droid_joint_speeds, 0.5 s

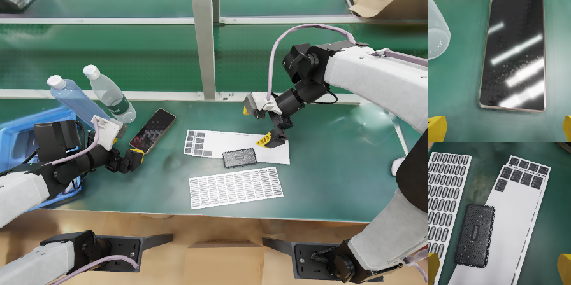R joints 14 115 87 -66 -43 -94, 326 -98 119, -21 66 -72, 96 30 -1, 93. L joints 8 72 23 -6 22 26, 286 281 54, 59 -29 -75, -43 -90 1, 93. Camera 70 -4 579, 41 3 -91, 3 -100 -2

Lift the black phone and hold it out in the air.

[0.00, 0.00, 0.00, 0.00, 0.00, 0.00, 0.00, 0.00, 0.00, -0.01, 0.02, 0.00, 0.00, 0.00]
